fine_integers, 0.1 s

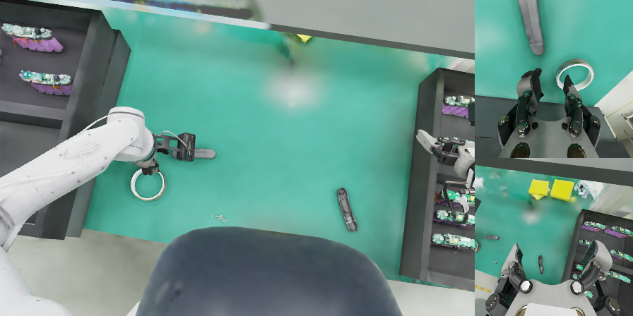R 458 -345 368, 77 22 -59, 25 -97 -4, 121. L 362 266 60, 1 -7 -100, -99 -14 0, 39. Camera 183 18 1068, 22 3 -98, 16 -99 0
45779,-34521,36827,-26651,-3061,-13351,12060,36242,26618,6029,23349,-20301,731,3945

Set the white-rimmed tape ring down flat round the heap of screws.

45766,-34526,36813,-26655,-3041,-13333,12060,35643,28065,5526,23393,-20362,629,4040
